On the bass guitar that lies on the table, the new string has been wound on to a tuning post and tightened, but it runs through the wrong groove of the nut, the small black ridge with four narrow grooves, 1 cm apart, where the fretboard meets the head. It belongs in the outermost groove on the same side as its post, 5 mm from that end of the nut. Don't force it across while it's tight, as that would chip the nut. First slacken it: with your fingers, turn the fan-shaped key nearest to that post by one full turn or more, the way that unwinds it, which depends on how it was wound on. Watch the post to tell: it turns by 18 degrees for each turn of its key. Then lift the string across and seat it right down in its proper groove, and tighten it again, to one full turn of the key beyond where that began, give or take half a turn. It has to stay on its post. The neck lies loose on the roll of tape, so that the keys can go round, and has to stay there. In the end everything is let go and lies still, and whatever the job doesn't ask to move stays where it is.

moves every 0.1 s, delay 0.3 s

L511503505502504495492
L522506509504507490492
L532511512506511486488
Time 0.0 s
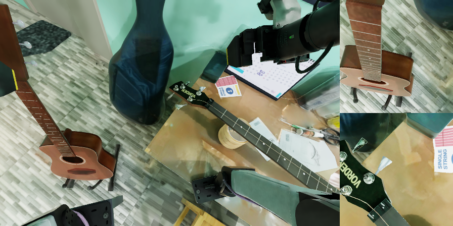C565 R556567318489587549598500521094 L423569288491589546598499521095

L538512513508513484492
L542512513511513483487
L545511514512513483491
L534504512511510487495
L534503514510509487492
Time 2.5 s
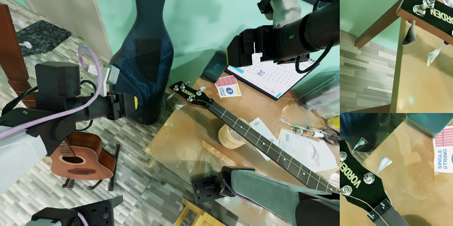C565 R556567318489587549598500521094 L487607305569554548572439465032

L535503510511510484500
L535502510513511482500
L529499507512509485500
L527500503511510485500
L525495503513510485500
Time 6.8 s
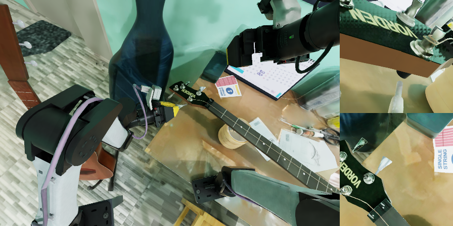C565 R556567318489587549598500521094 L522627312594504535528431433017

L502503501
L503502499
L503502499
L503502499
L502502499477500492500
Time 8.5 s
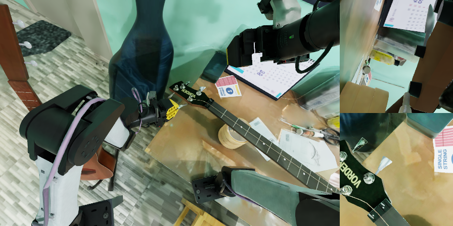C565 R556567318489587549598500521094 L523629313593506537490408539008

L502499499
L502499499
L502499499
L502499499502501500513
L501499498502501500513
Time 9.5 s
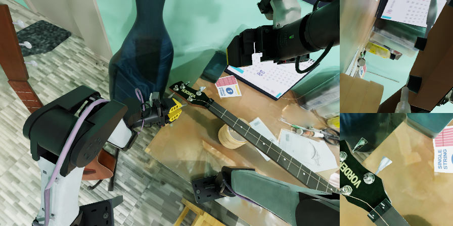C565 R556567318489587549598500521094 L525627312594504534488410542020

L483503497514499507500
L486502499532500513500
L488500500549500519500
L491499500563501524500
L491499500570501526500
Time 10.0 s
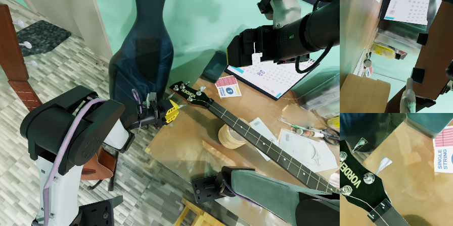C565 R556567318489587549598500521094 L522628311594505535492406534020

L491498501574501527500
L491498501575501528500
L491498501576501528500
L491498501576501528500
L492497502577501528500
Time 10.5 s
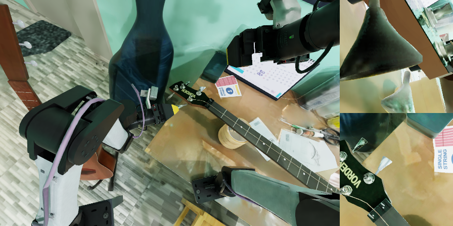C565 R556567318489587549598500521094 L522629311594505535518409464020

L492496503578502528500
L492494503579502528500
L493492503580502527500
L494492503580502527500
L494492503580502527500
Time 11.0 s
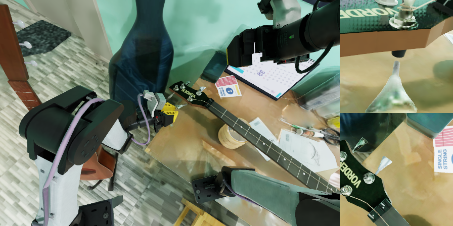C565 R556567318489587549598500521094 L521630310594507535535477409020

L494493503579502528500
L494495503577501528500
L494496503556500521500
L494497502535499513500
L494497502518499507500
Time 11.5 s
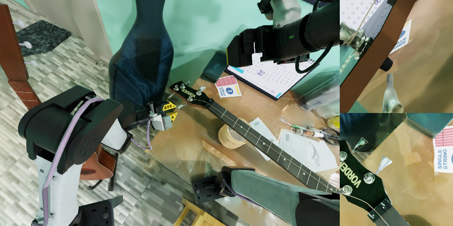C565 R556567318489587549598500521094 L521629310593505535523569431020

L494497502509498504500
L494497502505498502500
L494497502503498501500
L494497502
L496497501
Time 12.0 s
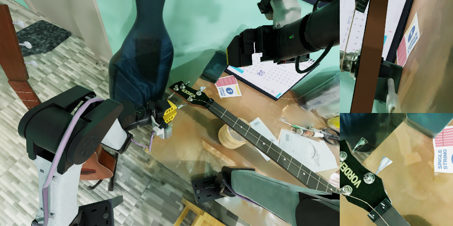C565 R556567318489587549598500521094 L521629310593504535510592461020

L496496502
L497497502
L498498502
hold
hold
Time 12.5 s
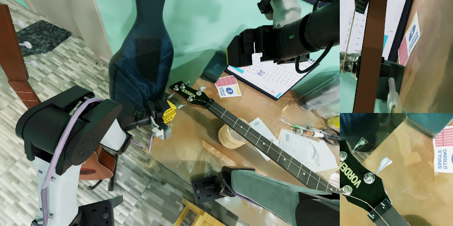C565 R556567318489587549598500521094 L520628310593505536509593464020

hold
L505501503
L510501506
L514501507499500500494
L515502507498500500494
L512506503497501501493
L509505502
L506504502498501500493
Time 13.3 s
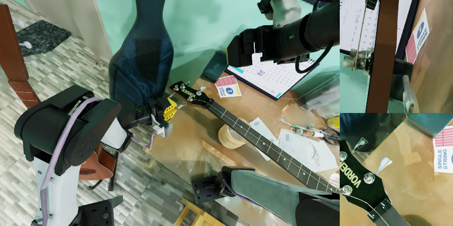C565 R556567318489587549598500521094 L521627312593503537511593465017

L505503502499500500495
L505501502479499492500
L504501503458498483500
L504501503440497477500
L504501503430497473500
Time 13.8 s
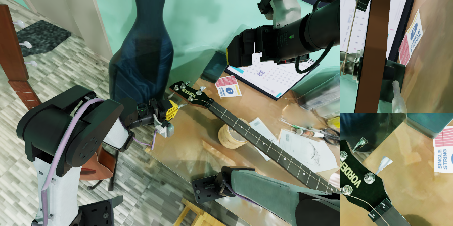C565 R556567318489587549598500521094 L522628312593505536510592461007

L504501502426497472500
L504501502423497471500
L505501502422497471500
L505501502422497470500
L505502502422497470500
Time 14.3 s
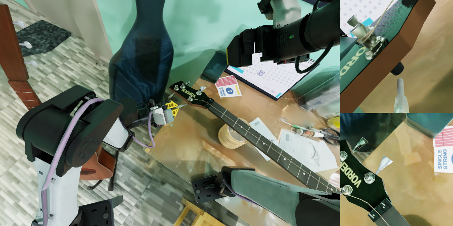C565 R556567318489587549598500521094 L522628312593505537532540414007

L505502501422497470500
L505502501422498470500
L505501501422498470500
L505501501422498470500
L505501501423498470500
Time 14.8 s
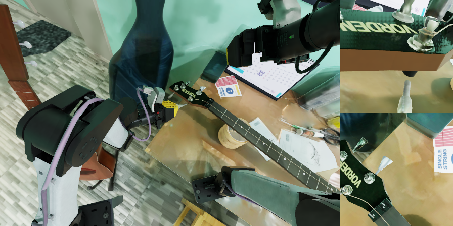C565 R556567318489587549598500521094 L522628313593506537534445424007

L505501500423498470500
L505501500423498470500
L505500500445499478514
L504500500467500486514
L501500499484500493509
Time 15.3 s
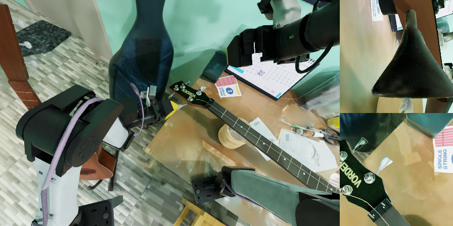C565 R556567318489587549598500521094 L522628313593506537505400505007

L498502497492501496500
L497502496497501498500
L495502494504502501500
L493504492509502504500
L491504492514502506500
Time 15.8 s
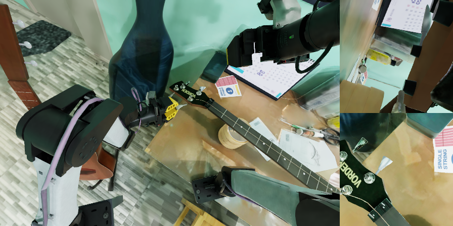C565 R556567318489587549598500521094 L522628313593505537489409541020

L493502494533503513500
L497499495551505519500
L499497496565506524500
L500497496572506526500
L500497496575506527500
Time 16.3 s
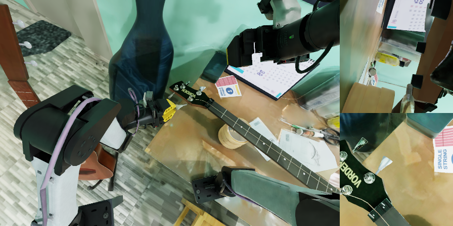C565 R556567318489587549598500521094 L520629312592506538493406533020

L500497496577506528500
L500498496578505529500
L500498496578505529500
L500498496578505529500
L500498497578505529500
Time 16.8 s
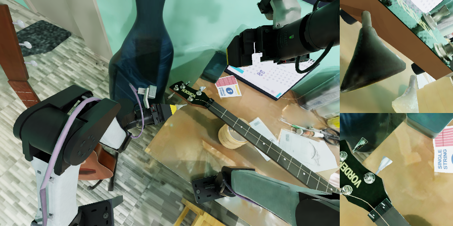C565 R556567318489587549598500521094 L520629312593506537523412458020

L500498497578505529500
L500498497578505529500
L500498497578505529500
L500498496578505529500
L500499496578505529500
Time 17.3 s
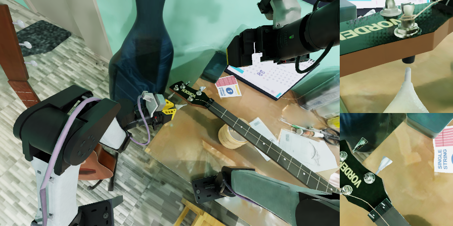C565 R556567318489587549598500521094 L520628312592506538538497408020

L500499496577505529500
L500500496556504522500
L500501496535503514500
L500501496518503507500
L500501496510502504500
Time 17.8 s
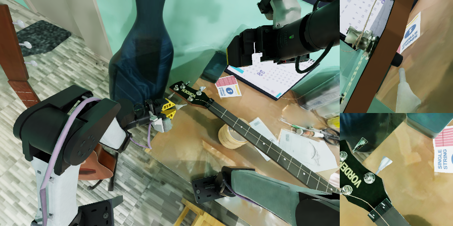C565 R556567318489587549598500521094 L520628312592505538522575438020

L500501496505502502500
L500501496503502502500
L501501496
L500501497
L500500498
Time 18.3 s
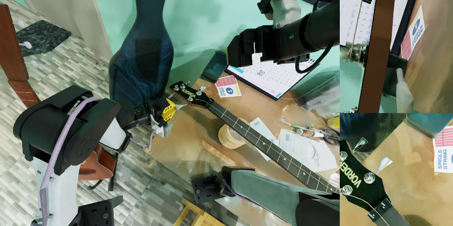C565 R556567318489587549598500521094 L520628312592504538511592462020

hold
hold
hold
hold
L500502500
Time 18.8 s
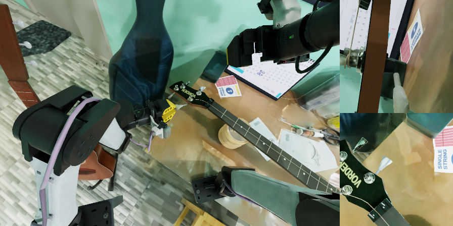C565 R556567318489587549598500521094 L520628311593505536510593464020

hold
hold
hold
hold
R498505498498496498488 L505500502505500502500
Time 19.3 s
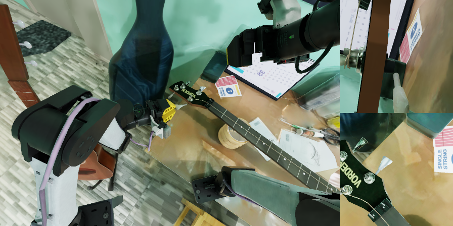C565 R556567318489587549598500521094 L520628311593505536509593463020

R497510497495492497488 L510500504511500504500
R495516497493489496481 L514500506511500503494
R494521497490487495487 L516500508509500502494
R492525496489485495481 L511502507505499501494
R490527495489484494488 L506505505503499502500
R489529494489484494481 L503504504503499501493
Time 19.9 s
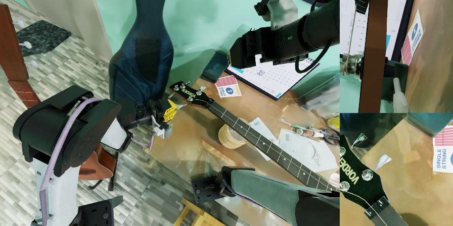C565 R556568318489587547597499525077 L521628311593505536507594468018

R489530494489484494487 L503504504503499501494
R490531494490485494481 L503502505481497492500
R491532494490485494488 L502501505459496484500
R490531495491485494481 L502501505440495477500
R490530497491485494487 L503502505429495473500
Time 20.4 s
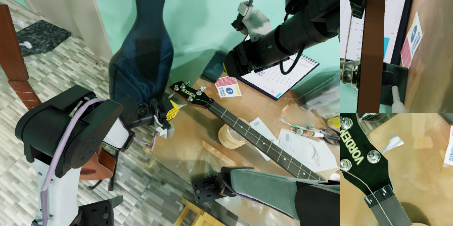C565 R552578317487593534590497543044 L523628311594506535506595468008

R490530497491485494490 L503502504424495471500
R490530496491485494500 L503503504421495470500
R491529495491485493500 L503503503420495470500
R492526495492486494500 L503504503423496472500
R495519496494490495500 L503504502441497478500
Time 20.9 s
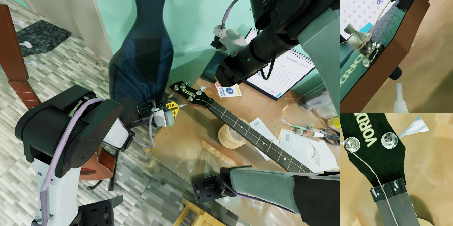C565 R549588316488597522582497557022 L523627312593505536527555421007

R496517495494491495500 L504504502446498480500
R497515495494491496500 L504504501450498481500
R496516494493491496500 L504504501453499482500
R498514493493492496500 L504504500462499486500
R497513493493492496500 L504504500461499485500
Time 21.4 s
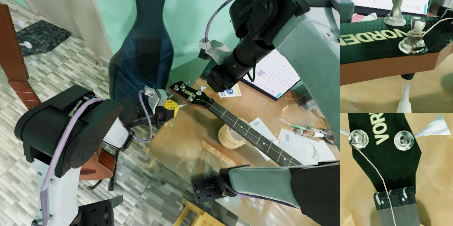C565 R546596316491599514573497569020 L522627313593505537537470412007

R497512492492491496500 L504504500458499484500
R498513491491490495500 L505503499453499482500
R499511491492492496500 L505503499465500486500
R500507491494494497500 L505502499456500482500
R500504492495497498500 L505502498445499478500
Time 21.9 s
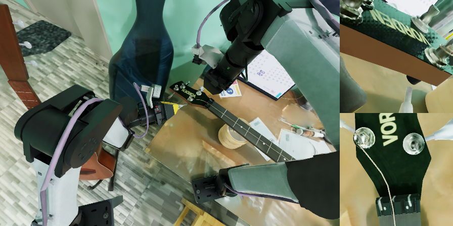C565 R544600316494599509565497576020 L522627313592506538527420447007

R500503492495498498500 L505502498433499473500
R500503491495498498500 L505501498427498471500
R500503491495498498500 L505500498447499478500
R500503491495498498500 L505500498468500485500
R500503491495498498500 L506499498486501492500
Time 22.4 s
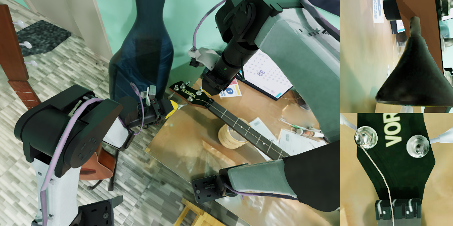C565 R544602316495600507562498578020 L522628314592507538504400508007

R501502493496499499500 L505498498495502495500
R501501495497499499500 L505498499499502497500
R501500497 L505498499502502498500
L505498499503502498500
L505498499504502499500
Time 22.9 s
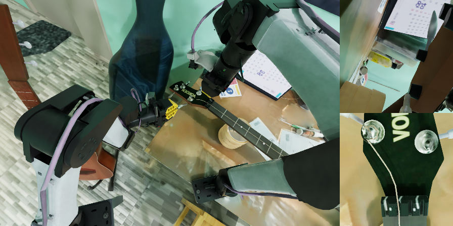C565 R543602315496600504561499579020 L522629313592508538489411544007

L505498499503502499500
L505498499502502500500
L504498498
L504498498
R503502500 L504498498502502500508
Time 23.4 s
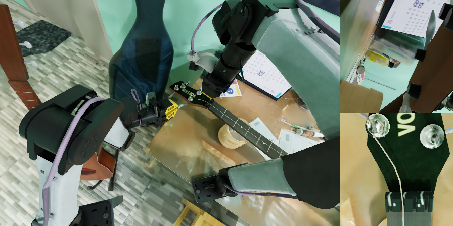C565 R544602314497600502561500580020 L522629314592506538487411545007

R506505498 L503498498502502500508
R510510495500500500494 L503499499502501500506
R514513491501500500494 L497504502
R518514490502501501494 L494506504499497501500
R518512490504501501500 L494506503499497502500
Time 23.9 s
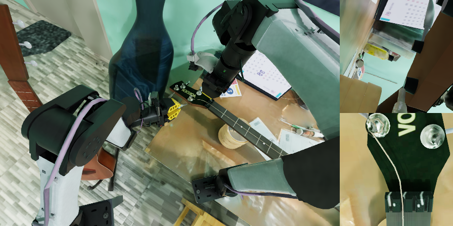C565 R544603313497600501560501580019 L525627312594504534488411543014

R516512492505500501500 L494506503499497502500
R513515494504499501500 L495506503498497502500
R509515497504499501500 L495506503498497501500
R505515500504500501500 L495506503498497501500
R502511501505500501500 L495506503498497501500
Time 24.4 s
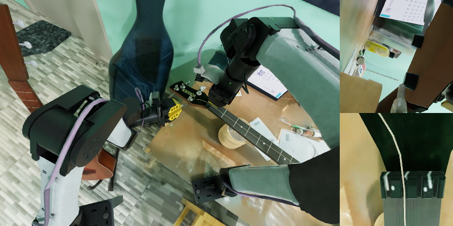C565 R550610308498600499561503580012 L525627312594503534488410542014

R501508501505500501500 L496506502498498501500
R501505501505501501500 L497505501
R501504501504501501500 L498504501
R502503501503501501500 L499503500
R501503500503501501500
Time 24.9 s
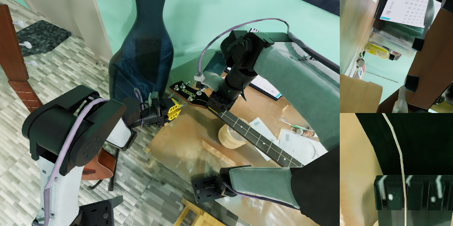C565 R552615307498600499560502580012 L524627312594504535488410542014

R502502499503501501487
R502502498502501501487
R502498497
R502495497
R502492497
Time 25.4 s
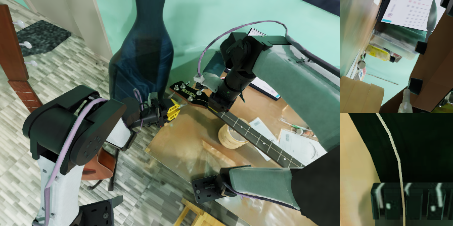C565 R552617308497600500559502580002 L524628313593505535488410543014

R503489497
R502488497
R502487497
R503488494500501497500
R503491491497501494500
R504493492497502494500
R503495491495502491500
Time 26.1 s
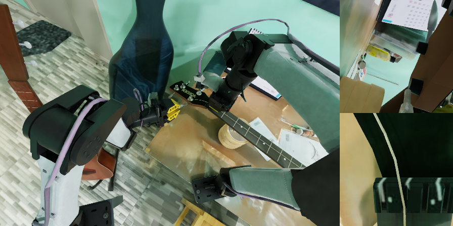C565 R552615307497600500559502580001 L524628313593505535488411543014

R503497491493503489500
R504498492491503486500
R504498493491504486500
R503499496493504490500
R501499499496504494500
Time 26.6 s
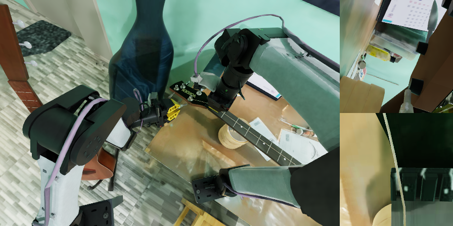C565 R551613306505600495558501582001 L524628313593505535488411543014

R501499499498503497500
R501499499500503498500
R500499499
R500499499
R500499498
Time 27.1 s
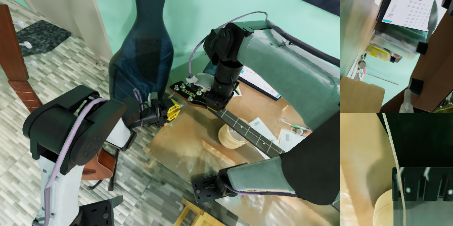C565 R551613305514598488559502581001 L524628313593505535488411543014

R500499499
R501499499
hold
hold
hold
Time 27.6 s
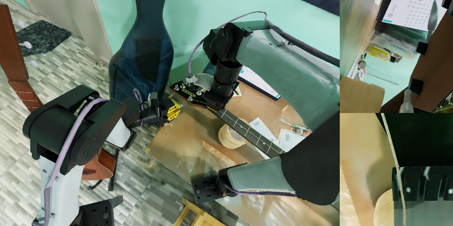C565 R551613305515598488560501580001 L524628313593505535488411543014

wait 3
R500500499
hold
R500501499
R499502499
R499504499
R499506499
R499507500
R499509500
R499509500
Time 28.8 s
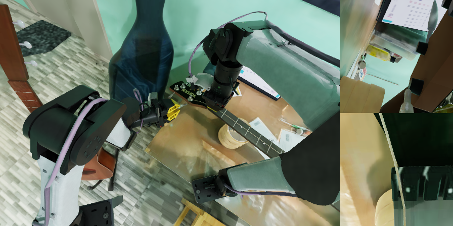C565 R551613305515598488561501579001 L524628313593505535488411543014

R499509499
R499508499
R499506499
R499505499
R499505499
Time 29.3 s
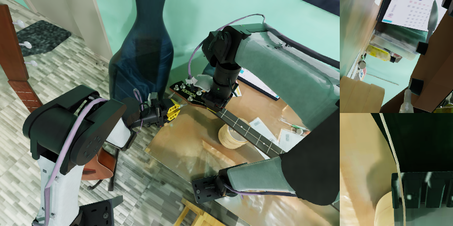C565 R551615305515598488561500579001 L524628313593505535488411543014

R499505499
R499504500
R499503500
hold
hold
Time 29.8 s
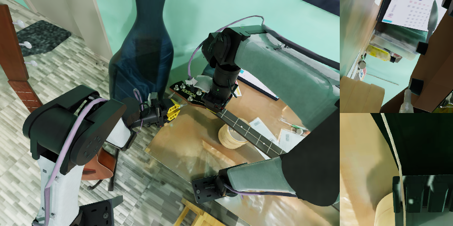C565 R551616305515598488561500579001 L524628313593505535488411543014

hold
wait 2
L501500500502500501500
L502500501503500502500
L501500501503500501493
L501499500502500501493
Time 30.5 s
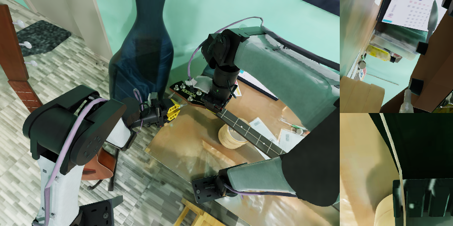C565 R551616305516598488561500579001 L524628313593505535488410543014

L501499500523501509500
L501500500544502517500
L501501500561503524500
L501500500570503527500
L501500500575503529500
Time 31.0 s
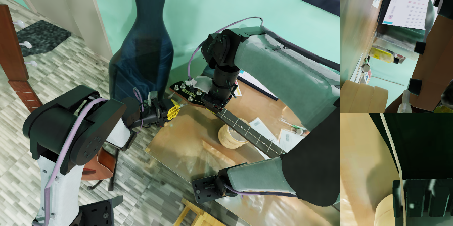C565 R551616305516598488561500579001 L524628313593505536492406532008

L501500500577503529500
L501500500579504530500
L501499500579504530500
L501499500580504530500
L501499500580503530500
